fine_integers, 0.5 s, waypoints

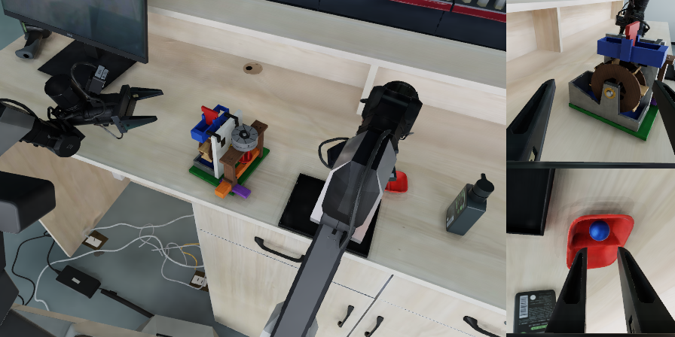R 430 -508 52, 26 -23 -94, 96 18 23, 22. L 440 0 138, 19 -97 17, -98 -19 1, 80. Camera -140 -330 704, 62 11 -78, 20 -98 2
43014,-50773,5182,18176,21144,0,2240,44012,8,13754,12162,-9903,14277,7989

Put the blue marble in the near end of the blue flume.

43699,-51665,1595,18235,21153,-17,2280,44015,6,13770,12163,-9901,14266,8042
